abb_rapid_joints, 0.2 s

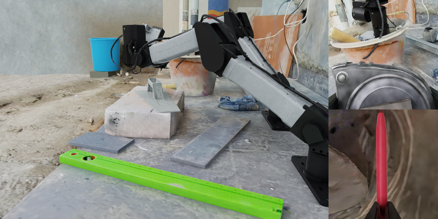R joints -56 141 133 -71 13 -32, 267 -654 73, -7 -28 -96, -41 -87 28, 7. L joints -34 152 134 15 79 13, 412 -274 214, -40 -92 -1, -90 39 -17, 67. Camera 247 797 305, 14 -95 -27, -99 -14 0
T_ROB_R: MoveAbsJ [-55.6,141.0,133.5,-71.5,12.6,-31.7], vmax, fine, tool0;
T_ROB_R: g_MoveTo 7.4;
T_ROB_L: MoveAbsJ [-34.4,151.9,133.8,14.9,79.4,12.8], vmax, fine, tool0;
T_ROB_L: g_MoveTo 67.2;

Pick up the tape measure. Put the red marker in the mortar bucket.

T_ROB_R: MoveAbsJ [-56.2,140.6,132.7,-70.9,12.7,-32.7], vmax, fine, tool0;
T_ROB_R: g_MoveTo 0.0;
T_ROB_L: MoveAbsJ [-34.7,150.8,134.5,14.6,80.6,14.1], vmax, fine, tool0;
T_ROB_L: g_MoveTo 26.9;
